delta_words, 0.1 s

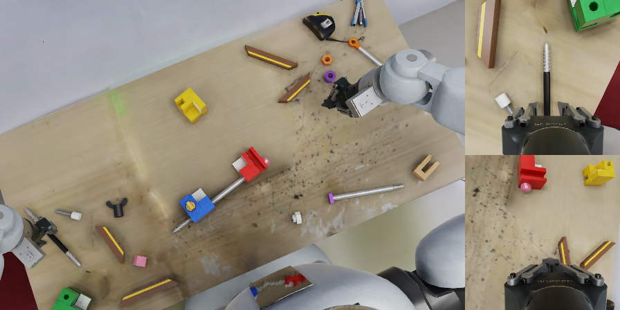R 225 1100 373, -36 92 14, -53 -33 78, 0. L -467 1219 56, 0 100 0, -69 0 -72, 36. Camera 1239, 0 98 22, 100 0 0

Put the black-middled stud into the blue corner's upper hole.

R tipaway 0 L right 1 down 6 away 1 open 1
